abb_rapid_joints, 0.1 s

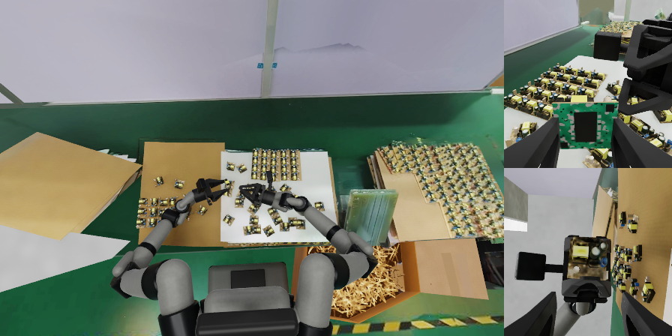R joints -17 46 -46 -98 111 29 -26, 429 8 118, 35 94 -3, 4 -5 -100, 46. L joints -11 48 -38 -90 41 -30 -49, 451 76 115, 32 -95 0, -95 -32 0, 35. Camera 63 -5 1163, 40 -3 -91, -4 -100 1
T_ROB_R: MoveAbsJ [-17.5,46.0,-45.8,-97.8,111.5,29.3,-26.5], vmax, fine, tool0;
T_ROB_R: g_MoveTo 46.1;
T_ROB_L: MoveAbsJ [-10.9,47.7,-37.6,-89.6,40.8,-29.5,-49.1], vmax, fine, tool0;
T_ROB_L: g_MoveTo 35.4;

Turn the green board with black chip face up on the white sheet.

T_ROB_R: MoveAbsJ [-16.4,44.8,-45.8,-97.4,113.1,28.4,-26.2], vmax, fine, tool0;
T_ROB_R: g_MoveTo 47.9;
T_ROB_L: MoveAbsJ [-10.9,47.7,-37.6,-89.6,40.8,-29.5,-49.2], vmax, fine, tool0;
T_ROB_L: g_MoveTo 0.0;
